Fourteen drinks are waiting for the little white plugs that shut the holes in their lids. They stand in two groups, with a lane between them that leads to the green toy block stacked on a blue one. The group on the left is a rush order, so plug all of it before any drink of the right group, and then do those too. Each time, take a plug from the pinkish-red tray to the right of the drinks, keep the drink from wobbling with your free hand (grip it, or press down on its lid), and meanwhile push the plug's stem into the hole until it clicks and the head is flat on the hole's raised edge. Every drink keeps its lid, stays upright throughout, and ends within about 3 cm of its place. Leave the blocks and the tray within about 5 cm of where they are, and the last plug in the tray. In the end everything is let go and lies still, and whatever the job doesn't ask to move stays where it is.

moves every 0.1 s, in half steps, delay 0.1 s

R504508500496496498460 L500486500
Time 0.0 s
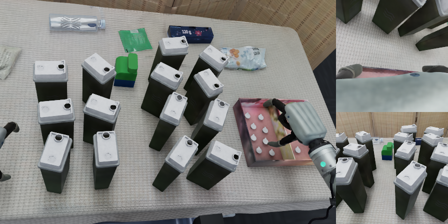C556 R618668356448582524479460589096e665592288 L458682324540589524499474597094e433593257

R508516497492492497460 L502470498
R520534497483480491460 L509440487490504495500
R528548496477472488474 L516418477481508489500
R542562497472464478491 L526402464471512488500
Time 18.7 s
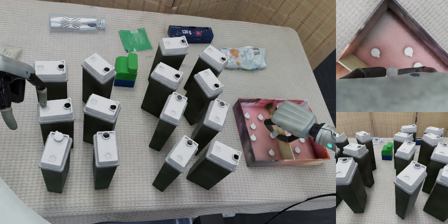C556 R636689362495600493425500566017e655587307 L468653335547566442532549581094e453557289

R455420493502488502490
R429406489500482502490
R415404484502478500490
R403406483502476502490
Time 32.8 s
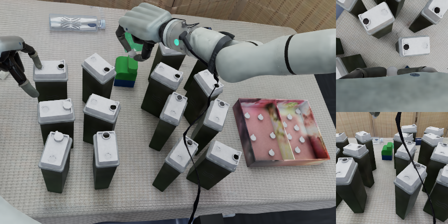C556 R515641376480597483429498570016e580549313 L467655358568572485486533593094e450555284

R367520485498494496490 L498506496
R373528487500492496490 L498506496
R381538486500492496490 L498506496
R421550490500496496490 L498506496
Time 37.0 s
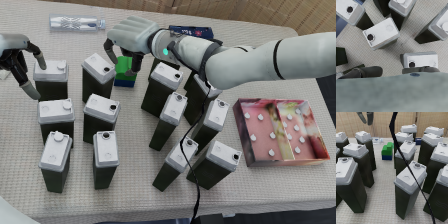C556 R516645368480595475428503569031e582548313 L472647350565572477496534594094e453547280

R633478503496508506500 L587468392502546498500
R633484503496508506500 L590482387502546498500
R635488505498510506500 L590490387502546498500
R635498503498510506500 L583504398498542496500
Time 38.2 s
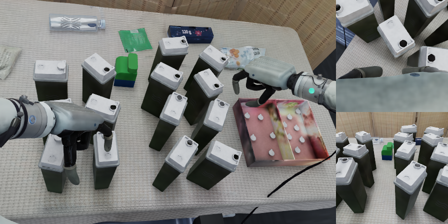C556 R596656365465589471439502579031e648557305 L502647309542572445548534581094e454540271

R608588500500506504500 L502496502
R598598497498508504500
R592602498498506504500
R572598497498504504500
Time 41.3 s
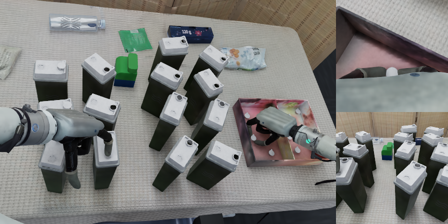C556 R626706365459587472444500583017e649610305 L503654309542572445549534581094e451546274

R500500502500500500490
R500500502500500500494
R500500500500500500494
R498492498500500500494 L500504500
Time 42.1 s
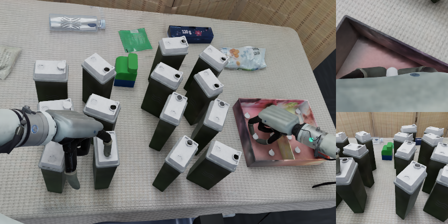C556 R626701364459587472444501583016e652603306 L503655309542572445549533581094e450547275

R504434506 L496506498
R502460504 L494506498
R502486506 L494506498
L494506498
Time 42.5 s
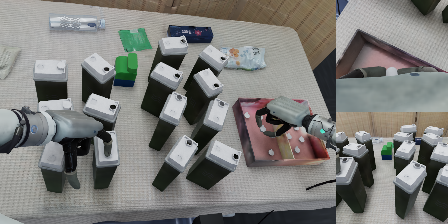C556 R627691365459587472444500583016e654592306 L503655310543572445549533581094e450547275

L494506496
L494506496
L494506498
L494506498
L494506498
L494506498
R498486498 L494504498
R496472496 L496502498
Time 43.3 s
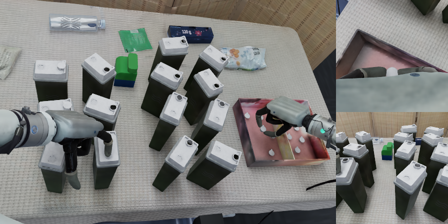C556 R627690365459587472444501583016e655591306 L503655310543572445549533581094e450547275

R481440491502496502490 L496504498
R465416486502492502490 L496504498
R442400478500488502490 L494504498
R428394471500486502490 L494504498
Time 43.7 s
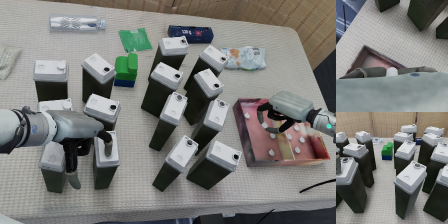C556 R621678362459586470441500581016e655579306 L503655310543572445549533581094e450547275

R415396466500484502490 L496504498
R411402466502484500490 L496504498
R401414467502484500490 L494504498
R393424465500484502490 L494504498
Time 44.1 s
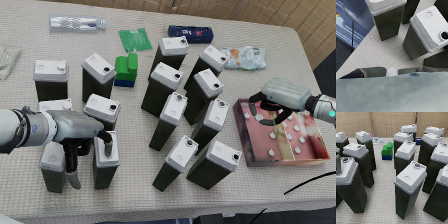C556 R603658355462586466432499573016e651559303 L503655310543572445549533581094e450547275

R387438466498484502490 L494504498
R381448468500484500490 L494504498
R375460469500484500490 L494504498
R371468467498484500490 L494504498
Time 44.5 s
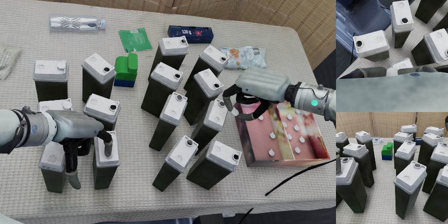C556 R579647348466586462424499565016e644549303 L503655310543572445549533581094e450547275

R369480465498486500490 L494504498
R363486463496488500490 L494504498
R363494460494490500490 L494504498
R363500460496490500490 L494504498
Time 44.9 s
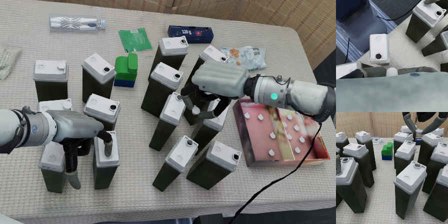C556 R552642342471587459418499557016e633548310 L503655310543572445549533581094e450547275

R367508459496494500490 L494504498
R367512461500494500490 L494504498
R375522465 L494504498
R381530466502496498490 L496504498
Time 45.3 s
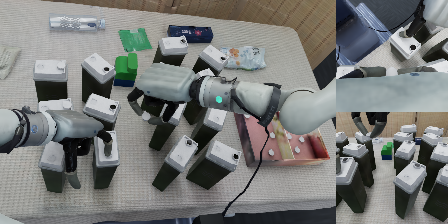C556 R524644335473586457415499553016e608548319 L503655310543572445549533581094e450547275

R418540476 L494504498
R451546483 L494504498
R484542495 L494504498
R496528500 L494504498
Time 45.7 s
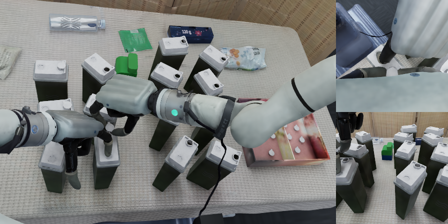C556 R509651330474587457414500551016e589553320 L503655310543572445549533581094e450547275

R502518504 L494504498
R504516502 L494504498
R502514502 L496504498
R502512504 L496504498
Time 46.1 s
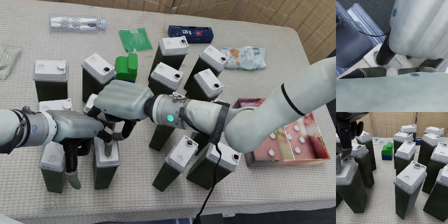C556 R509655330474587457414500551016e587556321 L503655310543572445549533581094e450547275

R502512504 L494504498
R502512504 L494504498
R504512502 L496504498
R508512501 L496504498
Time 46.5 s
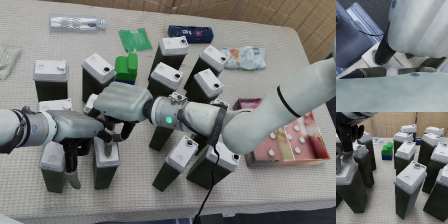C556 R509657330474587457414500551016e586558322 L503655310543572445549533581094e450547275

R508508501 L496504498
R506506502 L496504498
R506506502 L496504498
R506506502 L496504498
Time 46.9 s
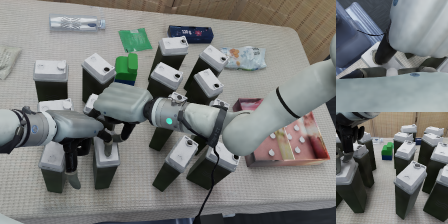C556 R509658330473587458414499551016e586559323 L503655310543572445549533581094e450547275

R506506502 L496504498
R506506502 L496504498
R506506502 L496504498
R506506502 L496504498
R504502502500502498525 L496504498
R500498500500502498525 L496504498
R502498500500500498515 L496504498
R504502498498500498505 L494504498
R504492500 L494504498
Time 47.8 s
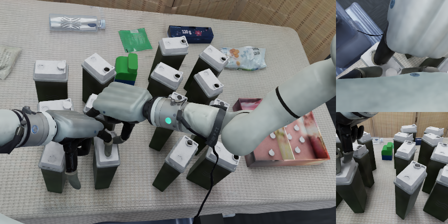C556 R508657330474587458414499552031e586558322 L503655310543572445549533581094e450547275

R504486502 L496504498
R517470509502500498500 L496504498
R531456516 L496504498
R569458535508504497500 L496498498
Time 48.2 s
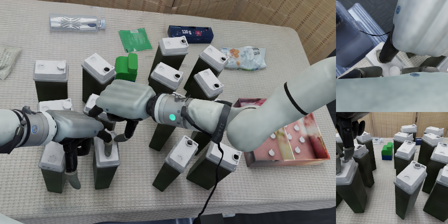C556 R511653331475587457414501552031e590554321 L503655310543572445549533581094e450547275

R602466551510506495500 L498492498
R620476560510510493500 L498474504
R625480561512510495500 L499456508
R628488559512508493500 L489450537502496502500
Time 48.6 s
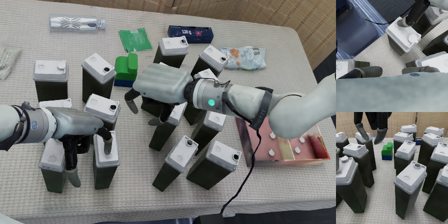C556 R530647340476590464416499554031e606547318 L503651310543571444548534581094e452544274

R630492559512510493500 L479450566502492502500
R630496557511510491500 L469462594504488502500
R630500557511512491500 L464474611504486502500
R628506557513512491500 L467502601500486502500
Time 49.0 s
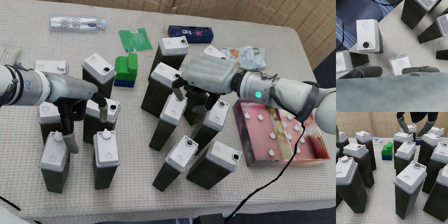C556 R556646351479594472420499559031e626546313 L498642326548572449541533585094e456541275

R628514555513512491500 L474524584500490502500
R628522553511510489500 L485530549498494500500
R630530555511512489500 L494526525
R628540553513512489500 L499516508
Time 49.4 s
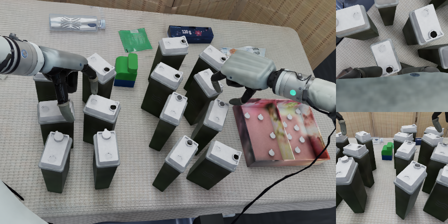C556 R581649362483597482424499565031e637548308 L494646340550572452535534588094e457546284

R622548548511512489500 L500506500
R615560542509510489500
R611566542509510489500
R607576539507510489500
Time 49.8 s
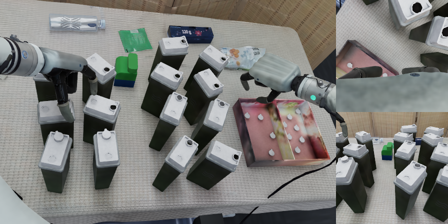C556 R606659373489599492429499571031e644557309 L493647341550572452535534587094e457547286

R603580539507510489500
R599588535507510489500
R595592533505510490500
R574592525503508492500
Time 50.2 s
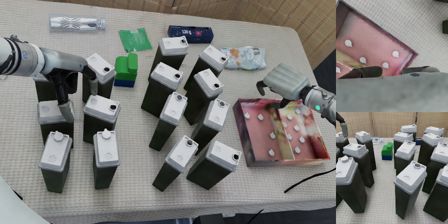C556 R627675382497600498435500576031e648574313 L494647341550572452535534587094e457547286

R555590518504506494500
R528568506
R512546499
R502520502
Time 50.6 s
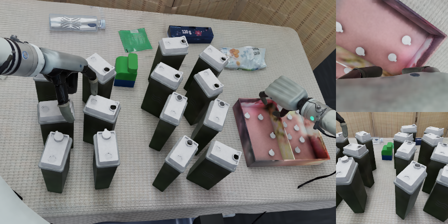C556 R636690385500600500438500578031e648590314 L494647341550572452535534587094e457547286

R502508498
hold
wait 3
R502512498 L500502500
R502522500 L500506500
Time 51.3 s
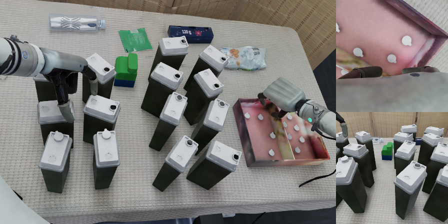C556 R636692385500600500438500578031e648594313 L494647341550572452535534587094e457548286

R500538498 L500512500
R500546498 L500518500
R498548496 L500518500
R498542498 L500518502
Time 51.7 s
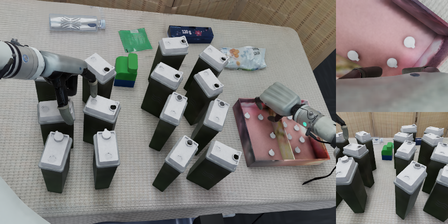C556 R637700385500600500438500578031e646601313 L494649341550572452535534587094e456549286

R498530498 L500516502
R500522498 L500516500
R500514500 L498514502
R500510500 L500512502
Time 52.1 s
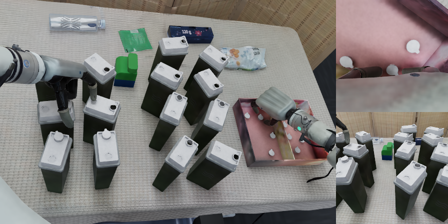C556 R637705385500600500438500578031e644608312 L494653341550572452535534587094e455551287

R498504498500500500491 L500506502
R500502498500500500491
R500500500500500500482
R502498502502500500483
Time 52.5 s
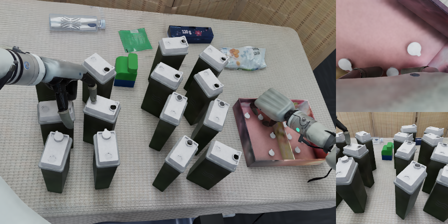C556 R636706385500600500437500578023e644609311 L494654341550572452535534587094e455552288

R500500500500500500489
R500500500500500500490
R500500502500500500494
R498500502500500500494
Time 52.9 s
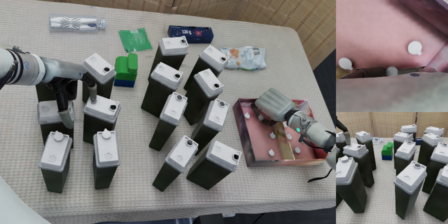C556 R637706385500600500438500578017e644609311 L494654341550572452535534587094e455552288

R498492500500500500494 L500504500
R498482498 L500508500
R504454504 L498508498
R504434506 L496506498
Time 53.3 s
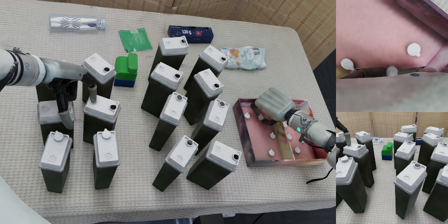C556 R636704384500600499437501578017e645605312 L494655341551572452535534587094e454553288

R504428506 L496506496
R502434504 L496506496
R504462504 L496506496
R502484504 L496506496
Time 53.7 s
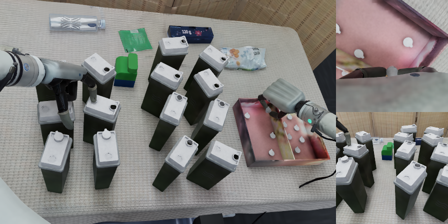C556 R636692385500600500437500578017e648593313 L494655341551572452535533588094e454553288

R502498500 L496506496
L496506496
R502498504 L496506496
L496506496
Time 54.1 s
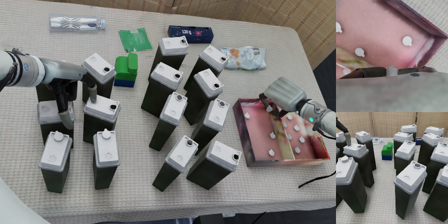C556 R636691385500600500437500578017e648591313 L494655341551572452535533588094e454553288

L496506496
L496506496
L496506496
R498484498500498500490 L496506496
R494470496 L496506496
R471442488502490500490 L496506496
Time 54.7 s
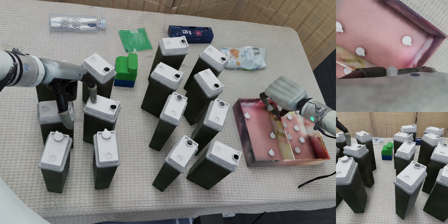C556 R636689385500600500437500578017e648588313 L494655341551572452535533588094e454553288

R450424477502484500490 L496506496
R426408469502478502490 L496506496
R409406462502474502490 L496506496
R399412459502472502490 L496506496
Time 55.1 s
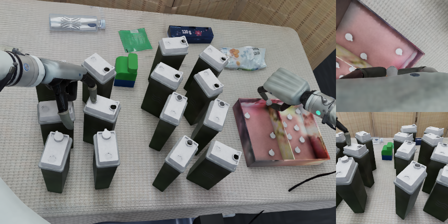C556 R624674379500600500428500569017e648573313 L494655341551572452535533588094e454553288

R397418457502472502490 L496506496
R391426458500470502490 L496506496
R385430460500468500490 L496506496
R381440460502468500490 L496506496
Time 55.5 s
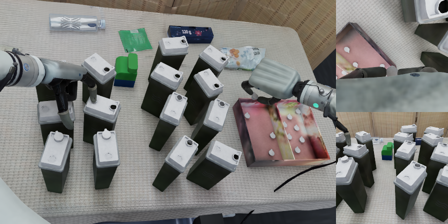C556 R602658371498600501415498552017e643558310 L494655341551572452535533588094e454553288

R377446463502470500490 L496506496
R373458463500470500490 L496506496
R367464465500468500490 L496506496
R367476465500470498490 L496506496
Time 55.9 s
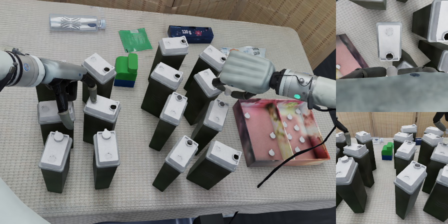C556 R577648363498600501406498533017e636550311 L494655341551572452535533588094e454553288

R363482463500470498490 L496506496
R361490464498470500490 L496506496
R361494468500470500490 L496506496
R362502470500470498490 L496506496
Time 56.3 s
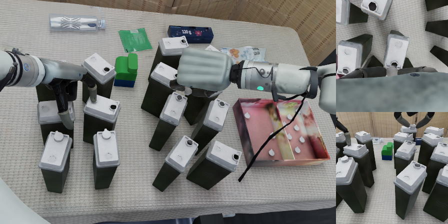C556 R552644357499600500401498515017e627549315 L494655341551572452535533588094e454553288

R361506468500470498490 L496506496
R368518469502470498490 L496506496
R372526471502472498490 L496506496
R410538478502480498490 L496506496
